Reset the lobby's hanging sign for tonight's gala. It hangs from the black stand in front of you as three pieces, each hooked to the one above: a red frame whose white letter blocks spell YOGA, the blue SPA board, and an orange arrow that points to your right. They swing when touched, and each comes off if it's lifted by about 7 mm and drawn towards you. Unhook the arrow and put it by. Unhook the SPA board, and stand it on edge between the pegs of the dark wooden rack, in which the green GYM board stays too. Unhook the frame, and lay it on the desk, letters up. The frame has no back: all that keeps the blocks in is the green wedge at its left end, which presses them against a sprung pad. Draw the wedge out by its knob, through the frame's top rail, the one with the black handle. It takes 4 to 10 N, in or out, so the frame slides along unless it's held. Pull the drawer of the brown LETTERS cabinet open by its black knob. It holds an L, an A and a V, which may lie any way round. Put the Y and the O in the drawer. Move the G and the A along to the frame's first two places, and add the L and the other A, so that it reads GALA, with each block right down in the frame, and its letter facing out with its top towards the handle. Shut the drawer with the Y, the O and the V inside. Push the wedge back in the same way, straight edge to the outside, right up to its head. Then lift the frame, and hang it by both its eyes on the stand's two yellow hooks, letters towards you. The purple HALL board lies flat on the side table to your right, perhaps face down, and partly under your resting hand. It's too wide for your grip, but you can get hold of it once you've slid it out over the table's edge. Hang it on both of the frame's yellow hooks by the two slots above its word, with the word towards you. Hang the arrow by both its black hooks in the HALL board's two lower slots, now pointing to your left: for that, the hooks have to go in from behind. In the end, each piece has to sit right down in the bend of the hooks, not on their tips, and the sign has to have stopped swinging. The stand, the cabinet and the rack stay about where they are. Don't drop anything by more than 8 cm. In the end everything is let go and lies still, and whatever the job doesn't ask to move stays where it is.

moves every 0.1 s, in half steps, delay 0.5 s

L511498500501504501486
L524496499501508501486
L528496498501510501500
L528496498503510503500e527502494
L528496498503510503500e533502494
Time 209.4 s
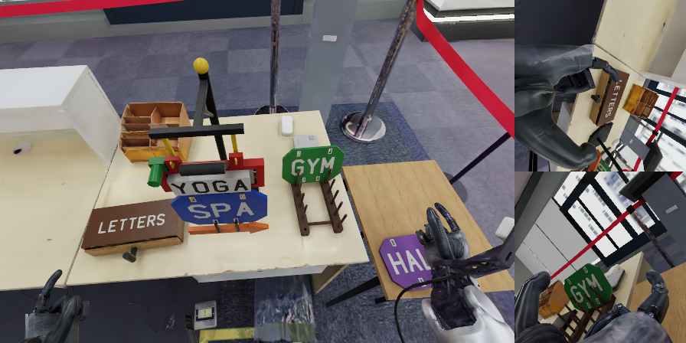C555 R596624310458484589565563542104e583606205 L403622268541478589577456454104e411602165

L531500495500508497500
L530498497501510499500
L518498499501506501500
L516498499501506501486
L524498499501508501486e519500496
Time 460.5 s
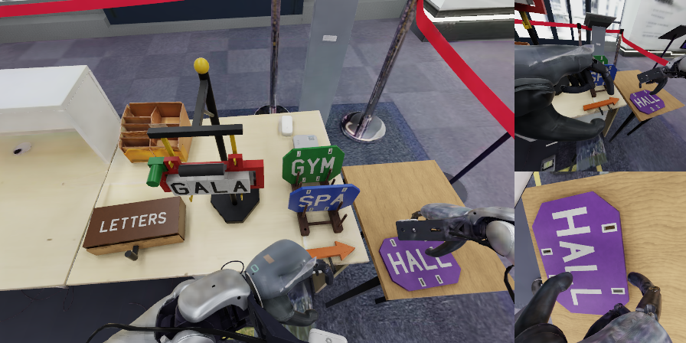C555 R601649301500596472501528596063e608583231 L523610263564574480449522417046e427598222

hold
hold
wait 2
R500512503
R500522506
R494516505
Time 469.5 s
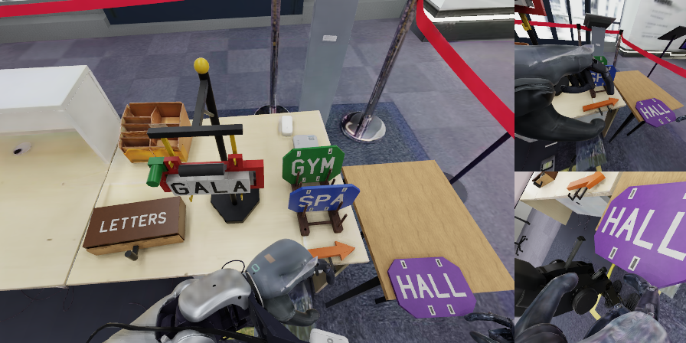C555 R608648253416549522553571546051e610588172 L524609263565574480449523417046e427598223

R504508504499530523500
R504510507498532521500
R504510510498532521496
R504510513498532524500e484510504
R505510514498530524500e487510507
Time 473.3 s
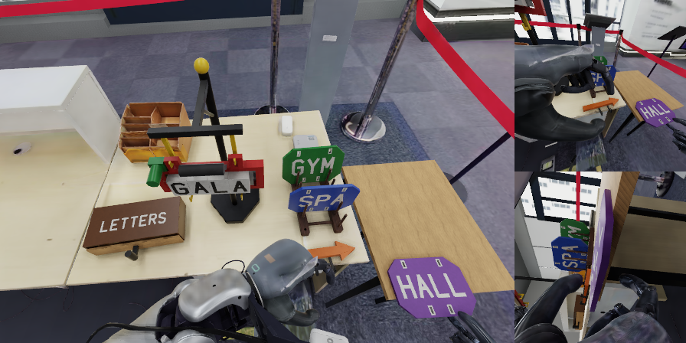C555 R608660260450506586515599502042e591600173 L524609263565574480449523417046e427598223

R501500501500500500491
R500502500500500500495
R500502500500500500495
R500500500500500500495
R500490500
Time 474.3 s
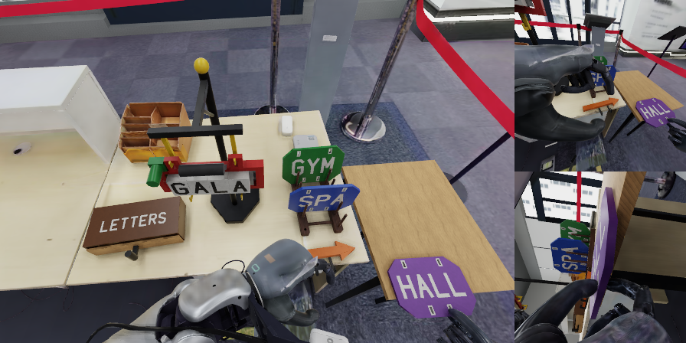C555 R607659263450505587515599503008e591600174 L524609263565574480449523417046e427598223

hold
hold
hold
hold
R489494502504498499495 L494496500496498498500
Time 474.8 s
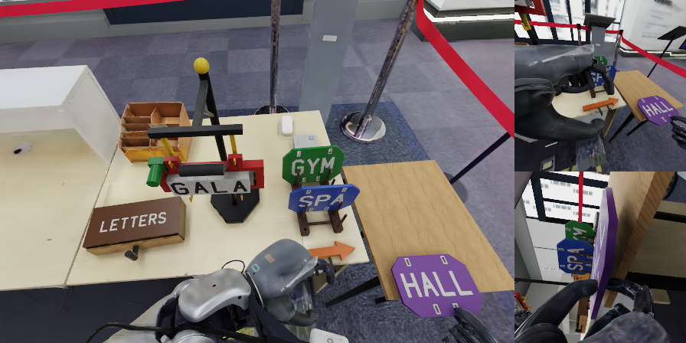C555 R606654263450505587515599503008e592599171 L524609263565574480449523417046e427598223

R479490503507498499495 L492490500493496496500
R470490503509496497495 L489492500492496497500
R470490503509496497495 L487494498490496495500
R472490505510498499495 L486492499490496495500
R472488505510498499495 L487494498490496495500e484500501
R474490502509496497495 L489496500492496497500e484500504
R474492502509496497495 L486494502494496497500
R473490503509498497495 L486492502493496496500
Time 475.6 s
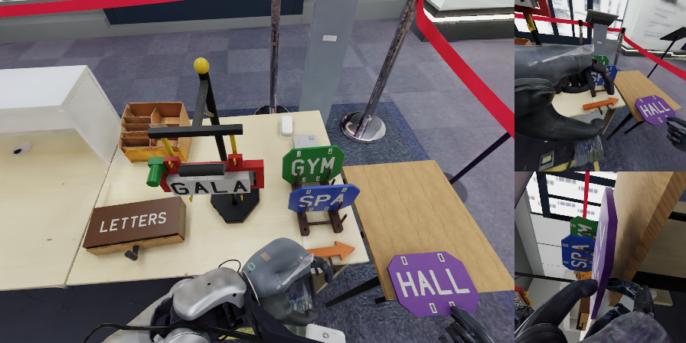C555 R603652263449502586516598508008e590599170 L522607263567571478451520415046e426598222

R472488505510498499495 L486494499490496495500
R470488503510496499495 L486496499490496495500
R470490503510496499495 L486496499492496497500
R472490505510496499495 L486496499490496498500
R476490503507498499495 L489494500492496497500
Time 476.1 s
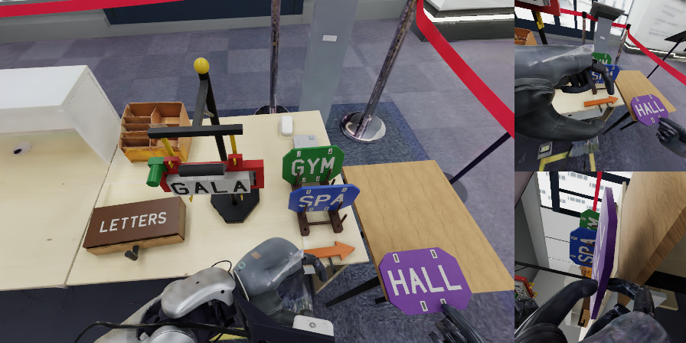C555 R597649264447496585518597516008e587600169 L520604263571566476455516412047e424599221

R474488505509498497495 L489496500493496496500
R473490503509498497495 L484498501490496495500
R472488505510496499495 L483498502490496495500e482500498
R472488505511496498495 L483498499490496495500e483500497
R472488505511496498495 L481496504492494497500
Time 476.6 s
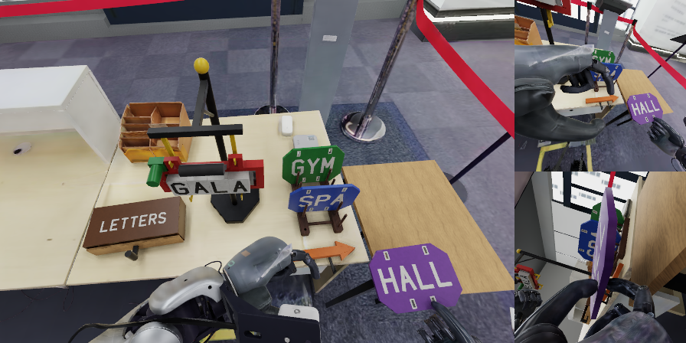C555 R590646265444489582518595525008e584601168 L517602264574561473459511410047e422600219

R470488506510496499495 L483496502492494497500
R476490506507498499495 L486498499492496497500
R476488506507498499495 L483502502492496497500
R473486506510498499495 L481506504492496497500
R470486506511496498495 L480508505492496497500
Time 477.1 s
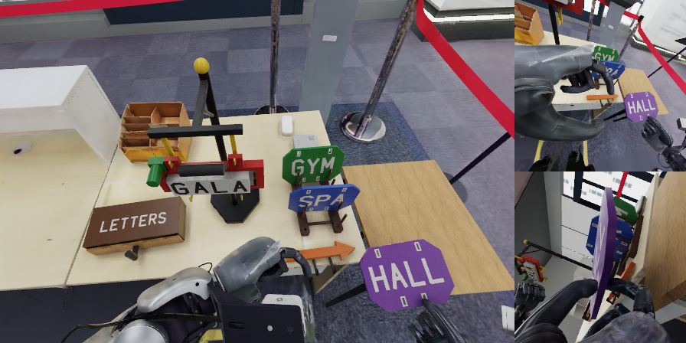C555 R584643266442484580520592533008e581601168 L513600264578556471462505408047e420600218

R471486507511496498495 L480506505490496495500
R471488507510498499495 L479504503490494495500
R470488506510498499495 L479506503492494497500
R474488505510498499495 L481506504492496497500
R476488506510496499495 L481510506492496497495
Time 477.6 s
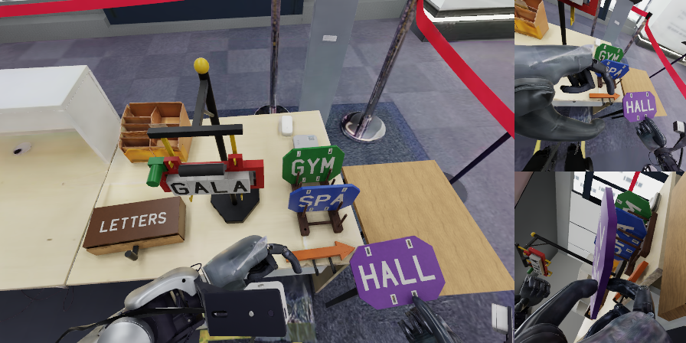C555 R578640267439479577521589541008e579602168 L510599265581551471466500406047e418601216

R473488506510496499495 L481516509492494497495
R471488507510498499495 L481522509492492497500
R471488507510498499495 L480520508492494497500
R471486507510496499495 L478520509489494497500
R472486505510496499495 L478520509489494497500
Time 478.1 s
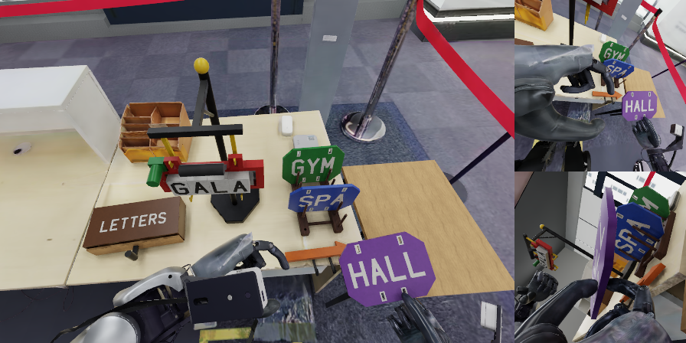C555 R571637268437474573521585549008e576602168 L505600267584545470470495405047e416602214

R474490505509498497495 L483518508492494497500
R476490506509498497495 L488518508493494498500
R473486506510496499495 L491520508492494497500
R470486506510496499495 L491520508490494495500
R471488507510496499495 L493518507490494495500
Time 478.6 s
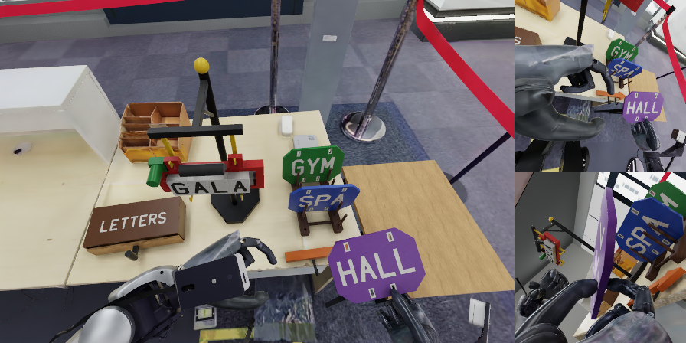C555 R565634270435469569521580556008e574603170 L500603269587540472474488404045e414603212

R471486507511496498495 L494518508492494497500
R471486507511498498495 L494518508490494495500
R474488505508498500495 L494514505493496496500
R474488505508498500495 L498514504493496496500
R473486506510496499495 L500512506490494495500
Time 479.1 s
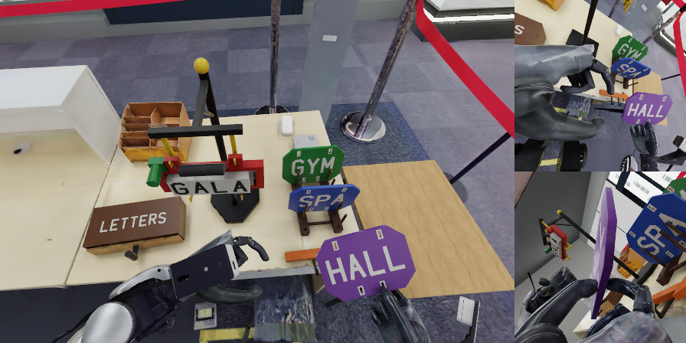C555 R559631271432465565521575563008e572604171 L498608272590535474479482404045e413603210

R470486506511496498495 L501512504490494495500
R471486507511498498495 L503512503490494495500
R471486507510496499495 L503512503490494495500
R471486507510496499495 L503512506490496495500
R474488505509498497495 L501512504492496497500
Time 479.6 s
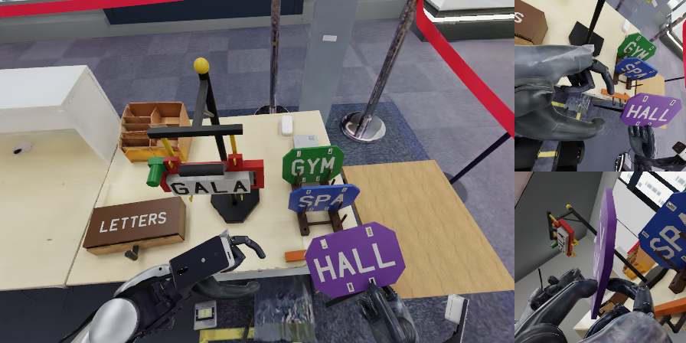C555 R552628272430461560521569569008e569605173 L497611274592530476483477404045e414604209

R484492504 L505512506488492492500
R494496503 L510516507482490489500
L513516505481490491500
L513512505481490491500
L514510503482492492500
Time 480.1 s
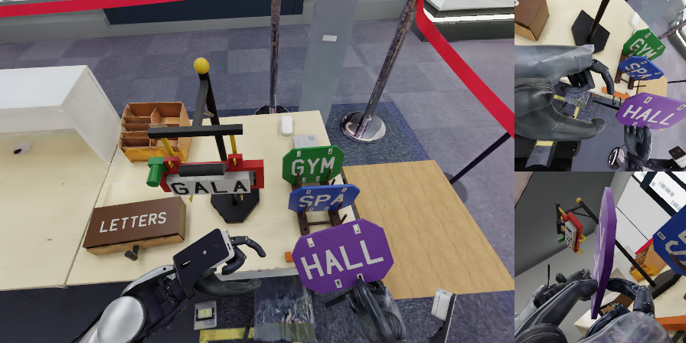C555 R546625273428458554520562575008e568605175 L497614275594525478486470406045e417604208

L514510503485492492500
L511508503486492491500
L510508502486494494500
L510508502487494495500e501498504
L510506502489494494500e498498507
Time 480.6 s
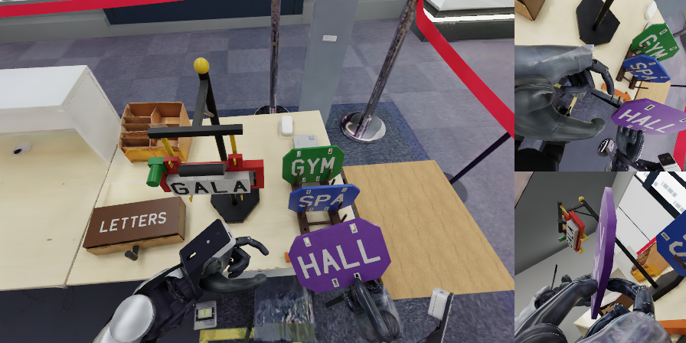C555 R545624273427458554520561576008e567606176 L499617278597515483491457410045e422605206

L504506504490496495500
L504504504490496495500
L506502503492496497500
L507504502492496497500
L508506500489494494500
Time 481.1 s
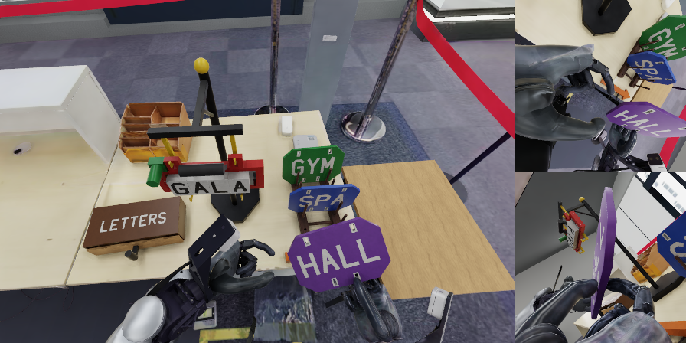C555 R545624273427457554520561576008e567606176 L502619278599507488493447416045e425605206

L510506502489494494500e498498507
L510506499489496494500e495498510
L501504507492494497500
L504504504492494497500
L506502500494498497500
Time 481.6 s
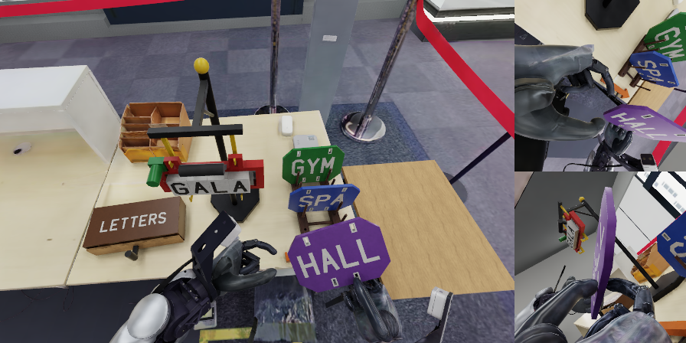C555 R545624273427457554520561576008e567606176 L503619279600502491494441420045e427604206

L501504499e496500504
hold
L497502503
hold
hold
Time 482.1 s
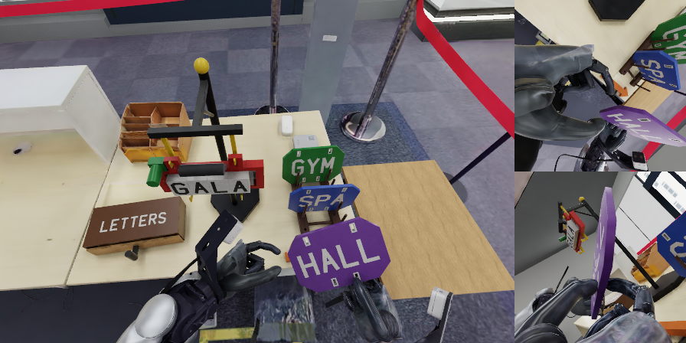C555 R545624273427457554520561576008e567606176 L506620280600497496495434425045e428604207

hold
L507502502
L513502502
L518498502500502500500
L518498502
L517498501e498494521
L514498501499502499500e492494521
